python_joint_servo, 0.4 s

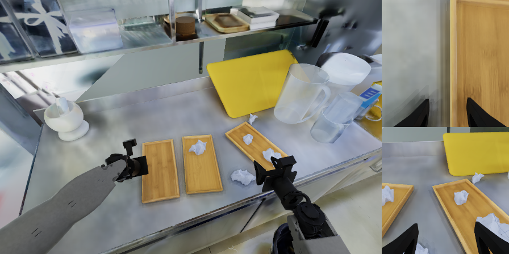R joints 23 -9 -1 124 -7 -22 6, 503 -217 119, 97 16 -20, 17 -99 0, 61. L joints 21 52 -44 -107 104 32 -53, 565 234 17, 49 -10 -86, 9 -98 17, 39. Torso joints -318. Base. Head -4 47. Camera 164 54 683, 68 -3 -74, -5 -100 0
right.servo_j([0.399, -0.154, -0.016, 2.158, -0.127, -0.388, 0.101])
right.gripper.move(0.061)
left.servo_j([0.367, 0.909, -0.765, -1.867, 1.816, 0.551, -0.929])
left.gripper.move(0.039)
torso.move(-0.318)
base.move(0.000, 0.000, 0.000)
head.move(-0.066, 0.820)

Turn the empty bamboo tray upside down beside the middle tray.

right.gripper.move(0.062)
left.servo_j([0.368, 0.904, -0.765, -1.868, 1.822, 0.551, -0.940])
left.gripper.move(0.036)
